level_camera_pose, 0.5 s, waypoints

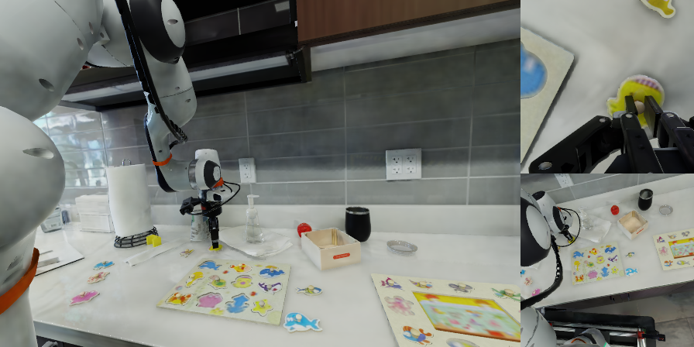R -188 330 744, 0 100 0, -26 0 97, 11. Camera 352, -1 11 99, 100 7 0
R453583436500600500474500597011

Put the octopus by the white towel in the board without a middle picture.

R455572431501600498490502599000
